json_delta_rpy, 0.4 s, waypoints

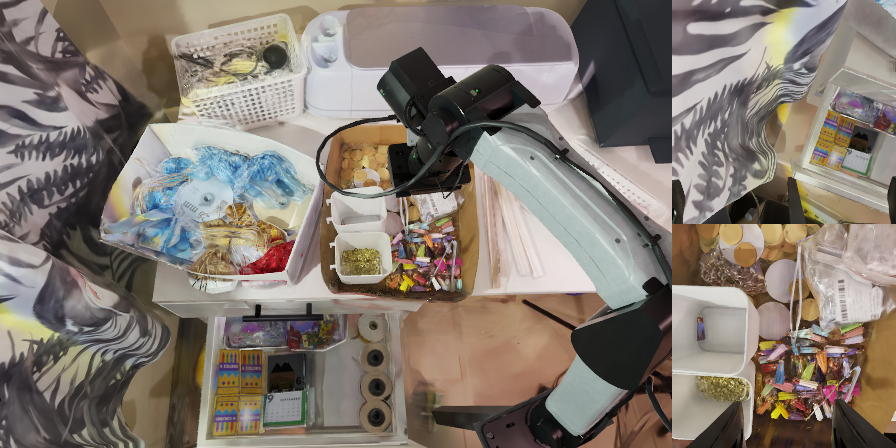R 392 -235 198, 20 -5 -98, -24 -97 0, 43. L 275 361 316, 48 1 -88, 3 -100 0, 98. Camera 147 -10 776, 36 -14 -92, -36 -93 0

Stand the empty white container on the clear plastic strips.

{"right": {"position": {"x": 25.2, "y": 30.8, "z": -60.5}, "rotation": {"roll": -1.5, "pitch": 3.4, "yaw": -3.7}, "grip": 0.41}}
